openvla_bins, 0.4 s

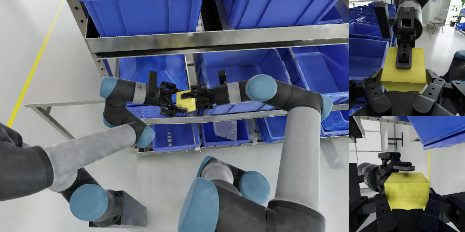R 49 -58 748, -95 14 29, 32 48 82, 53. L 37 -56 750, 94 15 31, 3 86 -51, 72. Camera 964, -1 -51 -86

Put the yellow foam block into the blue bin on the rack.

164 119 128 132 134 127 37 128 128 127 128 128 128 255
